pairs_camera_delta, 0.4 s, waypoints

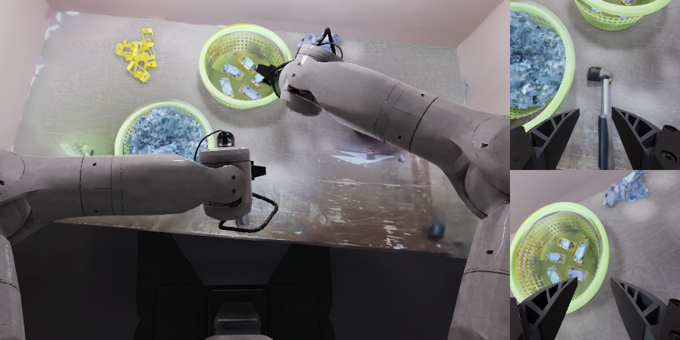R 58 -192 835, -12 -21 97, 89 40 20, 43. L -57 0 796, -5 -7 100, 100 -6 5, 52. Camera 869, 4 -27 -96

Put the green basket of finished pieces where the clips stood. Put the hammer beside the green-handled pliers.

R: position x=+6 y=-8 z=+2 rotation rx=+0.0 ry=+0.0 rz=+0.2 grip=+1 | L: position x=+8 y=+1 z=+4 rotation rx=+0.0 ry=-0.2 rz=+0.0 grip=+1
